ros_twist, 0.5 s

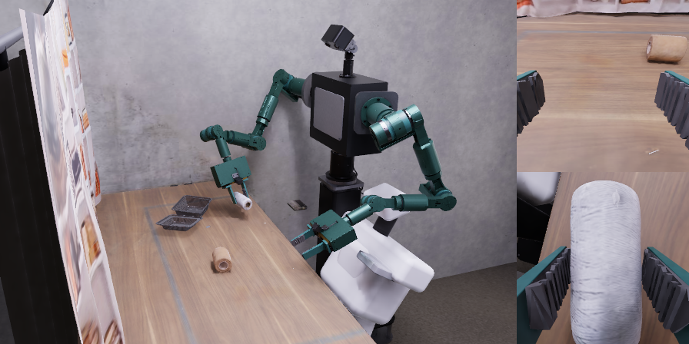R 394 -49 87, -21 36 -91, 96 25 -12, 51. L 355 464 115, 92 0 -38, 0 -100 1, 80. Camera 943 1678 866, -32 -88 -34, -94 34 0

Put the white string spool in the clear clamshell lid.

right_twist: {linear: {x: 0.166, y: 0.013, z: 0.042}, angular: {x: 0.02, y: -0.09, z: -1.06}}
right_gripper: {position: 0.040}
left_twist: {linear: {x: 0.000, y: 0.000, z: 0.000}, angular: {x: 0.00, y: 0.00, z: 0.00}}
left_gripper: {position: 0.080}
